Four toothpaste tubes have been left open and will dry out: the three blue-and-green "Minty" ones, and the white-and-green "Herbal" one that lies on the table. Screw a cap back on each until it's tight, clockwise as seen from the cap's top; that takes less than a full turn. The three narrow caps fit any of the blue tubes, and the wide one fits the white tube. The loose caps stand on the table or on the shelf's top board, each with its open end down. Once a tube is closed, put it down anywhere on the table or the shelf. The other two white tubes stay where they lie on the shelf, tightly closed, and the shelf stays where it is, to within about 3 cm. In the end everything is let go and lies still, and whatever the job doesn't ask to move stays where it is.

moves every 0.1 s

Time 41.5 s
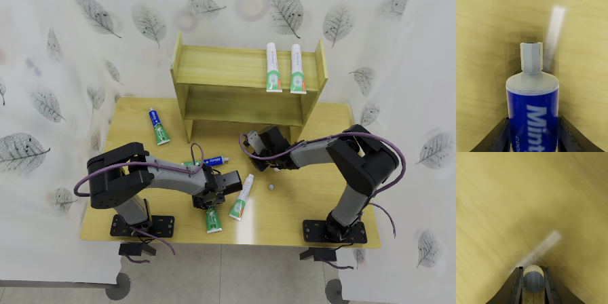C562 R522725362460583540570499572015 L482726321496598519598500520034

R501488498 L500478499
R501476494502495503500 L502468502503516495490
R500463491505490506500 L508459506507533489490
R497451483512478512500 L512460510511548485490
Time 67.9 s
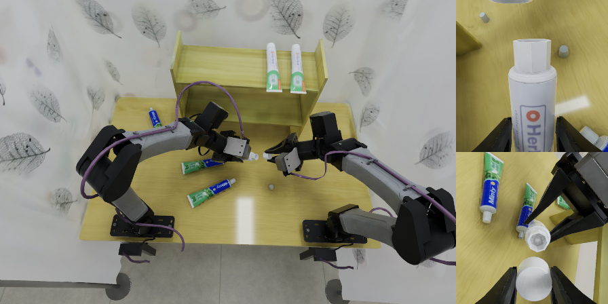C562 R530685342414550512467429562024 L512697349572569494471522407032

R497491500502498503500 L501495499
R498492500502499502500 L499497499
R499495500 L499498499
R500497500
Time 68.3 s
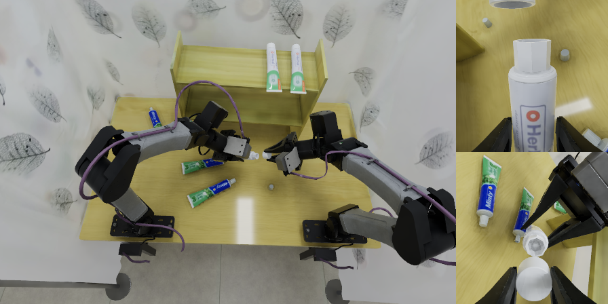C562 R529683342413548511468427561024 L512696349573568494471523407032

R500498501
L498502499
L498503499
L498503499
L498503499
L499503499
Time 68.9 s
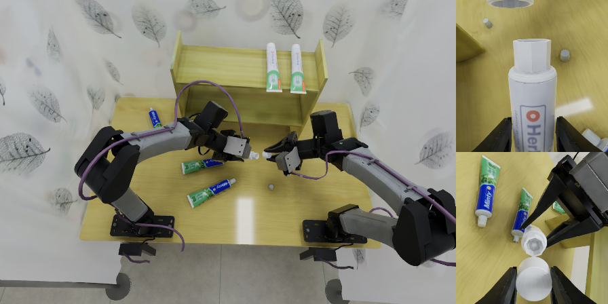C562 R529682342413548512468427560024 L512696349573568494471523407032

L499502500
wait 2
R498500498
R495500496
R490501495500501499500
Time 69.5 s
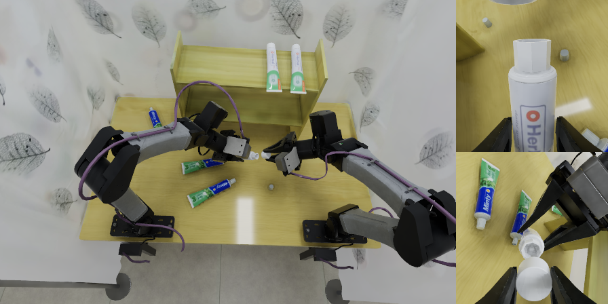C562 R527681341412547511468426559024 L512696349573568494471523407032

R488505497499502498500
R491508499499503497500
R495511502498504497500
R499512503498504497500
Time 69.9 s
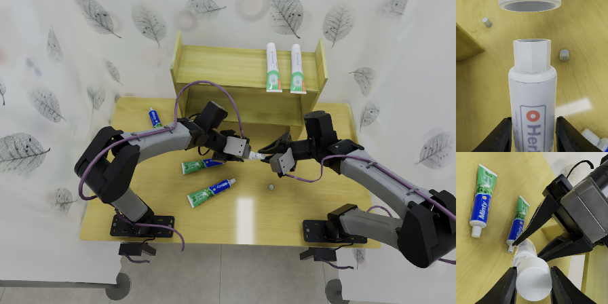C562 R524680340412547511467425558024 L512696349573568494471523407032

R501512502498504497500
R502513501497503497500
R503513500497503497500
R503513500497502497500
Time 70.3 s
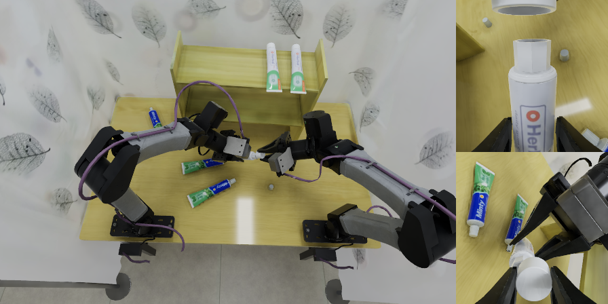C562 R523680341413547512468425559024 L512696349573568494471523407032

R503513499497502497500
R503511499498501498500
R502509499
R501505500
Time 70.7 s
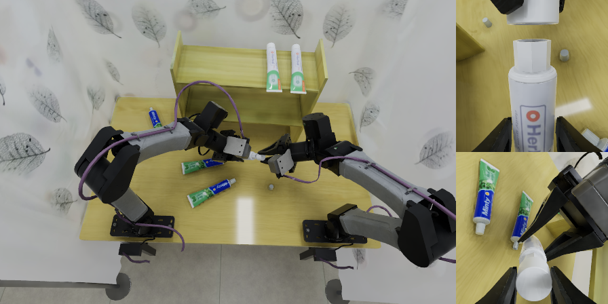C562 R524683340414549512467427560024 L512696349573568494471523407032

hold
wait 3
R499501501
R499502501
R497504502
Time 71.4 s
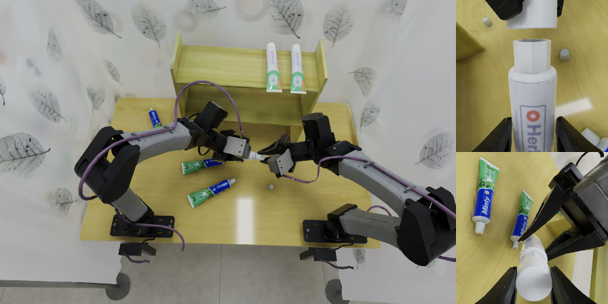C562 R524684341414549512467427560024 L512696349573568494471523407032

R496504502
R494505503
R493505503
R494505503
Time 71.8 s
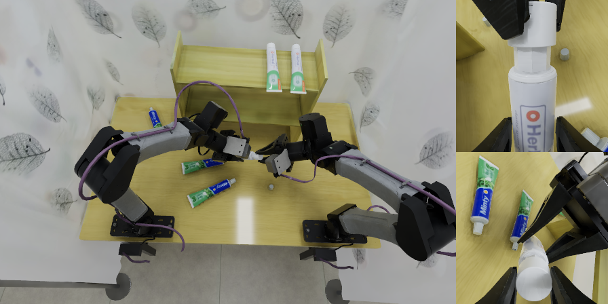C562 R522685342414549512467427560024 L512696349573568494471523407032

R495505503
R496504502
R498502501
hold
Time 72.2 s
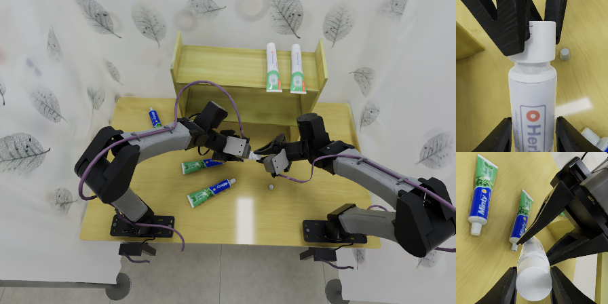C562 R521686342413549512467427560024 L512696349573568494471523407032

hold
hold
R500501500500501500528
R500501500500501500528
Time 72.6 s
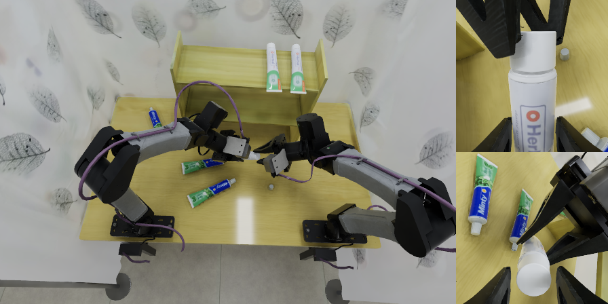C562 R521686342414549512467427560042 L512696349573568494471523407032

R501500500503500498517
R501498499507499495500
R502496499518498489500
R504494498528497483500
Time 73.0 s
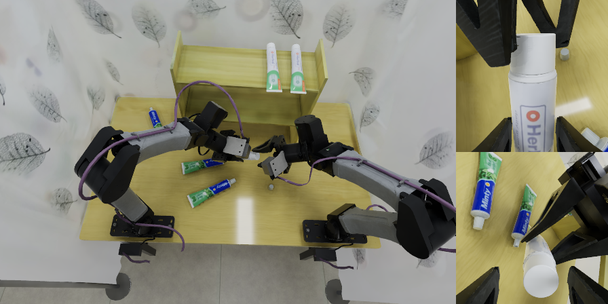C562 R521687342417553516462425554051 L512696349573568494471523407032

R504493501536496478500
R504496506539497476500
R505499510533499479500
R506500512526500483500
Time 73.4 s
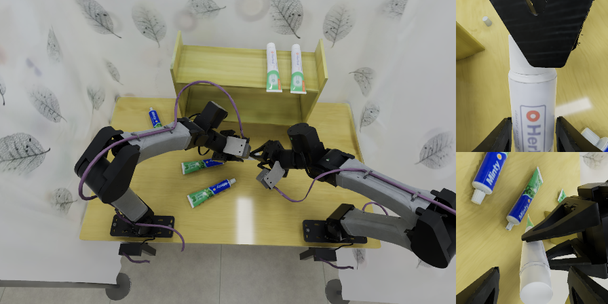C562 R520687340426560530445420525051 L512696349573568494471523407032

R507498512517502489500
R505497508511501493500
R504495506507501496500
R503495503505500498500
